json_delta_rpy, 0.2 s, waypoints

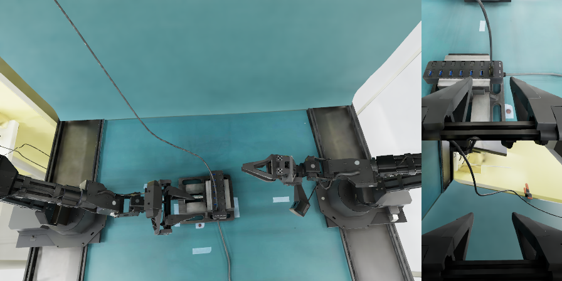R 46 -91 275, 12 99 -6, -19 9 98, 46. L -20 68 143, -1 -92 -39, -100 0 1, 46. Camera -172 16 917, 43 -2 -90, -6 -100 0

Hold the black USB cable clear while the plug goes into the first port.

{"right": {"position": {"x": 3.0, "y": 0.1, "z": -11.1}, "rotation": {"roll": -1.7, "pitch": -0.1, "yaw": -0.7}}, "left": {"position": {"x": 1.0, "y": -0.2, "z": 0.5}, "rotation": {"roll": -0.5, "pitch": -0.4, "yaw": 0.1}}}
